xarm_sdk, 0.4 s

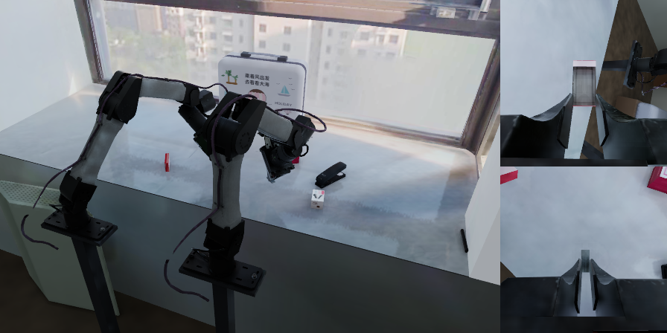R 356 -237 72, 46 53 -71, 75 -66 1, 12. L 357 -36 98, -24 -81 -53, -69 -24 68, 33. Camera -645 -562 794, 78 31 -55, 37 -93 0
right.set_servo_cartesian([356.0, -236.6, 72.5, 179.6, -44.7, 49.2])
right.set_gripper_position(113)
left.set_servo_cartesian([357.3, -36.3, 98.5, 128.0, -29.7, -37.9])
left.set_gripper_position(318)

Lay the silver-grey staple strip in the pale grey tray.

right.set_servo_cartesian([356.0, -236.6, 72.5, 179.6, -44.6, 49.2])
right.set_gripper_position(89)
left.set_servo_cartesian([342.6, -52.9, 82.8, 136.7, -44.9, -59.3])
left.set_gripper_position(300)
